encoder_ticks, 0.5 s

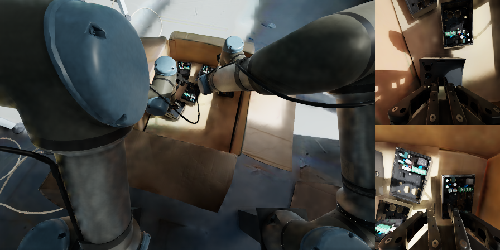R joints -66 -143 -92 -32 91 31, 669 -152 31, 6 1 -100, -12 -99 -1, 37. L joints -98 -129 -115 -26 94 19, 519 112 73, 3 5 -100, -47 -88 -6, 17. Camera 117 2 838, 37 2 -93, 2 -100 -1
1297,417,997,1685,3080,2397,37,927,578,742,1752,3123,2265,17

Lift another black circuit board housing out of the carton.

1296,427,993,1683,3080,2393,0,928,565,744,1762,3122,2265,50
